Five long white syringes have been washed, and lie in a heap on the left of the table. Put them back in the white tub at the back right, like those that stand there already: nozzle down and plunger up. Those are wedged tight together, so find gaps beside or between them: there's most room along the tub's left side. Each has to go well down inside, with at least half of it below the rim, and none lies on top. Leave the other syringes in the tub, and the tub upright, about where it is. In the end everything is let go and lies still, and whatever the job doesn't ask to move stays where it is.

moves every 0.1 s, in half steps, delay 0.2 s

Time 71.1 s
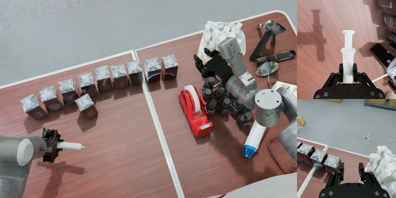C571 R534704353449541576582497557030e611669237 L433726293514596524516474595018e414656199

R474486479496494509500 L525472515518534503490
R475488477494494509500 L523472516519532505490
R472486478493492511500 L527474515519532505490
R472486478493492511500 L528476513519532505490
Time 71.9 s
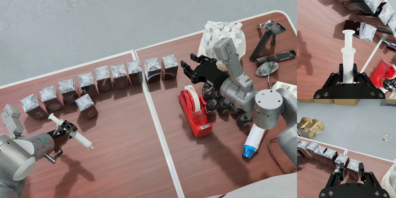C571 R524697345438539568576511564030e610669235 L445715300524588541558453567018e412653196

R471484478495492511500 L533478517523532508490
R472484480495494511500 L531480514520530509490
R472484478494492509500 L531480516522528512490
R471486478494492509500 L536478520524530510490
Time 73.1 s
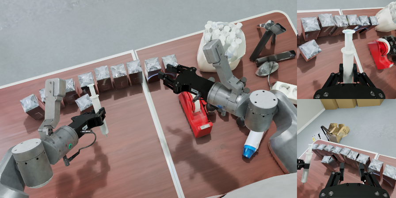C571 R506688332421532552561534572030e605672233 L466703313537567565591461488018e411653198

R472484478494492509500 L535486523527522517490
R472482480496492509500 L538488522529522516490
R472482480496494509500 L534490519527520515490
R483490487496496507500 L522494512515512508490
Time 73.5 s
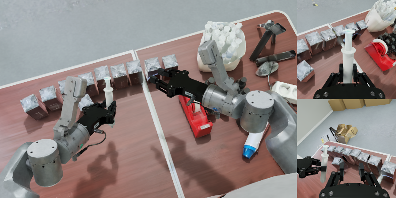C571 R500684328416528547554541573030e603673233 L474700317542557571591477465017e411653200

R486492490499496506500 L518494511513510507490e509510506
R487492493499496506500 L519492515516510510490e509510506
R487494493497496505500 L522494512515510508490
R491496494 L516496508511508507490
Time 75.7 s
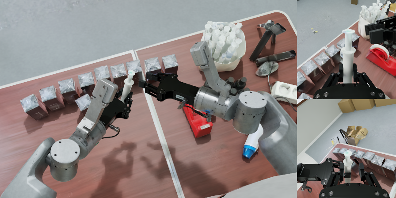C571 R493682324412524542548547574030e599674235 L484698322545547576586500449018e414656205

R455504513
R466502510
R484500506500500500474
R495498503500500502474
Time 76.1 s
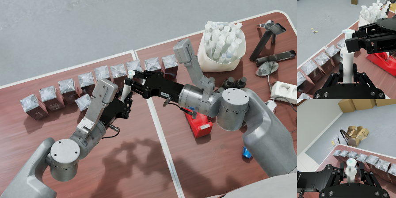C571 R484683327412524542548547574030e593676238 L484698322545547576586500449018e414656205

R502500500500500500485
R500498498500500500495
R500498498500500500495
R500498498500500500495
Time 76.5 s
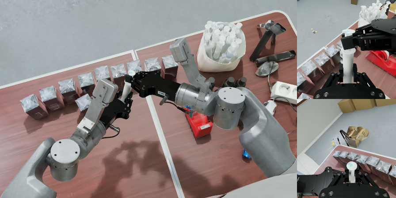C571 R484683327412524542548547574011e592676239 L484698322546547576586500449018e414656205

L498500501500500500514
L498500501500500500510
L498500500500500500507
hold
hold
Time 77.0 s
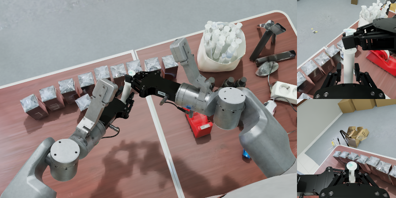C571 R484683327412524542548547574011e592676239 L484698322545547576586500449027e413656205

hold
R513496507500502500490 L500500498500500500523
R527490515502504499490 L500498498500500500523
R547482525505508495490 L497498495500500500515
R559478529506510493490 L496496493
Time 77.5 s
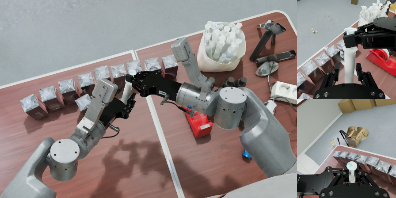C571 R486682328413524543549546574011e593676239 L484697322545547576586500449047e413655204

R564476531506512493490 L495496488
R564476531508512494490e515496489 L493494488
R562476530508510494490e513496489 L491492487
R562476532506510493490 L489490485
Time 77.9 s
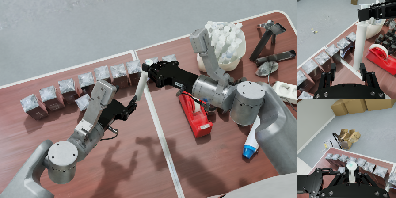C571 R498677334417525550556541572011e597675237 L483696320546547576586500449050e412654203

R564474533506512493490 L490492483
R564474533506512493490 L490492483
R562476530506512493490 L489492485
R564474533508512494490 L489492485
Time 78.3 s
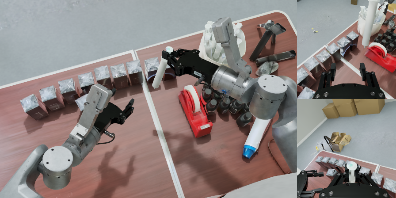C571 R510672340423527557563536569011e600674236 L481694317546547576586500449050e410652200

R564476531508510494490 L490492483
R564476531506510493490 L490490483
R562476530506510493490 L490490483
R564476533508512494490 L491492485
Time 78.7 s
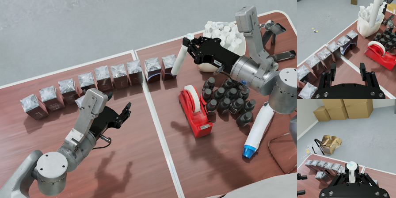C571 R523667346428527564570530565010e604672237 L479692314546547576586500449050e408649197

R564480533508512494490e506496500 L489492485
R564484531506510493490e506496501 L490490483
R566488533506512493490 L490492483
R569492536506512493490 L490492483
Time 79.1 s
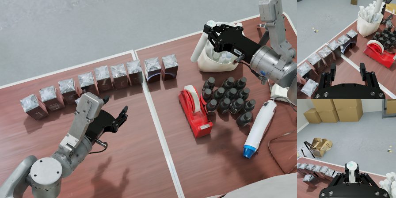C571 R535662353434527571575524561010e607671237 L477690311545547576586500449050e406645194

R570498534506512493490 L490492483
R570500534506512493490 L489492485
R568506534506510493490 L489492485
R570508534506510491490 L490492483
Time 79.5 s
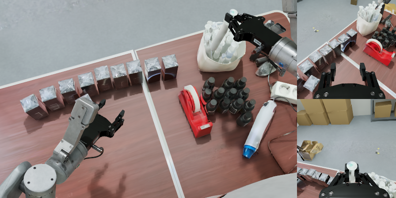C571 R549661359442526577581518555010e610670237 L475688308546547576586500449050e404641191

R570512532506512491490 L492492483
R562512530506512493490e502498499 L493494488
R541512519503508497490e498502500 L496496493
R533508517502506499490 L497498495
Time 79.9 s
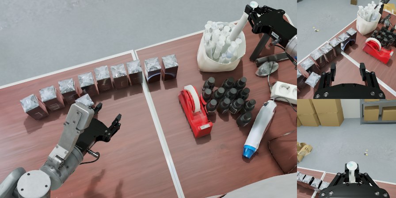C571 R562663366449526582586511550010e612668237 L473687305545547576586500449050e403638189

R535506517503504497490 L497498495
R535508517503506495490 L497498495
R529506516503506497490
R522506512
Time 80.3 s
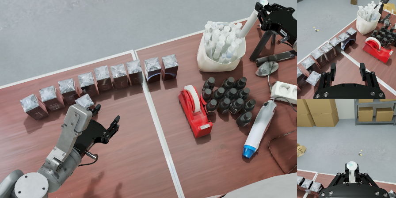C571 R567664368451525584587510548010e613668237 L473686304545547576586500449050e402637188

R518502509502502499490 L498498500
R516500508 L499498498
R515502508503502497490
R515502508
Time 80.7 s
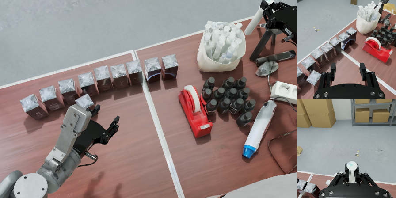C571 R571665370453524585588509546010e613668238 L473686304545547576586500449050e402636188

R515502508500504498490
R515502508
R511502505
R507500504
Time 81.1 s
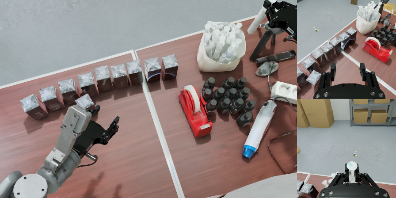C571 R573666371455524586589507545010e614667238 L473686303545547576586500449050e402636188

R503498503
R503498503
R503498503
R503498503
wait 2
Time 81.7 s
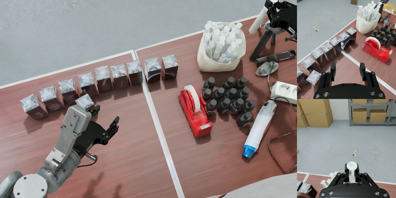C571 R574666372455524586589507544010e614667238 L473686303545547576586500449050e402636188

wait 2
R500512502
R499524504
R495546503
R494560500
R493568496
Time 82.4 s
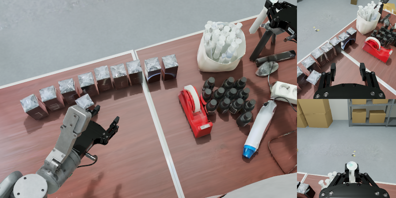C571 R574670373456523587589506544010e613668238 L473686303545547576586500449050e402636188

R493570494
R493570494
R493570494
R491570496
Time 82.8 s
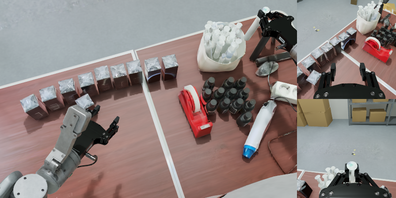C571 R574682373456523587589506544010e611669237 L473686303545547576586500449050e402636188

R491568496e476512498
R491566496e473512499
R492564498
R492564498
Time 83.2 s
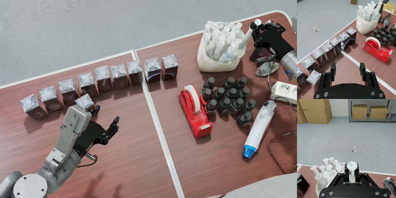C571 R573694372456524586589506544010e608670236 L473686303545547576586500449050e402636188

R492560498
R492540498
R495532497
R495532497
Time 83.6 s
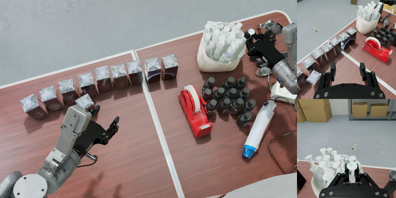C571 R572707372456524586589507544010e605672237 L473686303545547576586500449050e402636188

R495536495
R495526495506500501490
R496518493510500502490
R496520491507500504490
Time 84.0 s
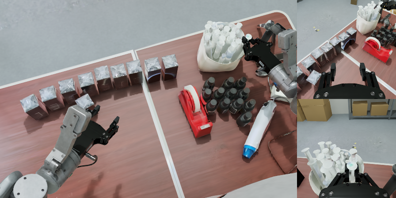C571 R572712372456522587590505544010e603673238 L473686303545547576586500449050e402636188

R496514493
R495512495503500503490
R497510495505500503490
R498516493505502503490
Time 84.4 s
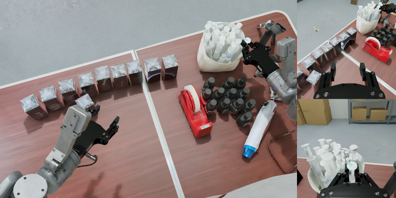C571 R572714370455516588589505544010e601673238 L473686303545547576586500449050e402636188

R498514493505502503490
R495510495501500502515
R497504497500500500515
R496500499500500500512
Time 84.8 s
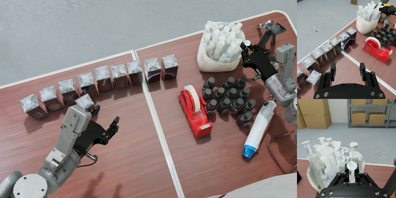C571 R572717369456513589590505544012e600674239 L473686303545547576586500449050e402636188

R496500499
R496500499
R496500499
hold
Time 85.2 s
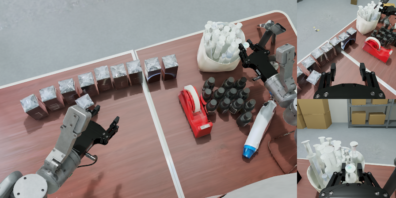C571 R572716369456513589590504544023e600674239 L473686303545547576586500449050e402636188

hold
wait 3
R506500485
R513498472
R523494460500500500526
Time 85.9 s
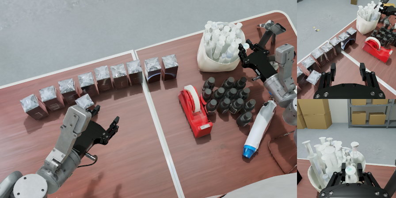C571 R572716368456513589590505544023e600674237 L473686303545547576586500449050e402636188

R526486455500500500526
R526464455500500500516
R523444458
R518448470
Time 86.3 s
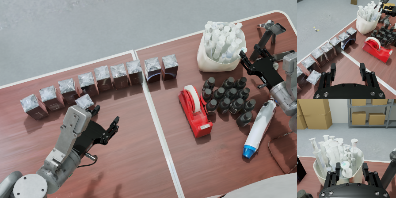C571 R576712360456513589590506544048e603672229 L473686303545547576586500449050e402636188

R514462479
R509482490
R507494498
hold
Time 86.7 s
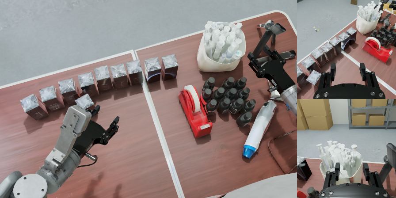C571 R578705356456512589590505544048e606670222 L473686303545547576586500449050e402636188

hold
hold
hold
hold
hold
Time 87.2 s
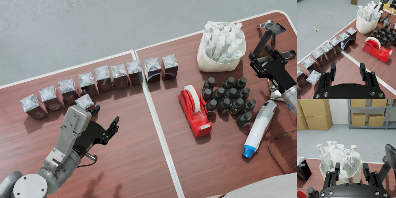C571 R578704356456512589590505544048e607670222 L473686303545547576586500449050e402636188

hold
hold
hold
hold
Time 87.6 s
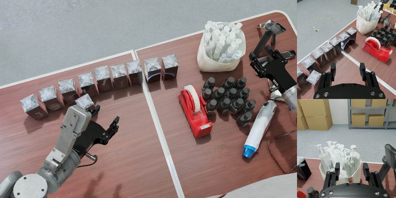C571 R578704356456512589590505544048e607670222 L473686303545547576586500449050e402636188

hold
hold
hold
hold
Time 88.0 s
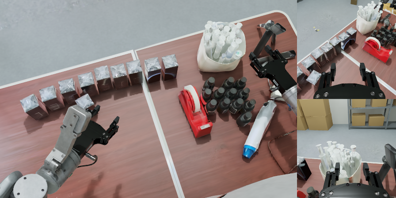C571 R578704356456512589590505544048e607670222 L473686303545547576586500449050e402636188

hold
hold
hold
hold
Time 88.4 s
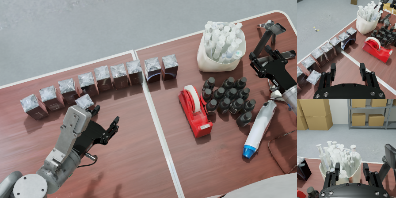C571 R579704356456512589590505544048e607670222 L473686303545547576586500449050e402636188

done
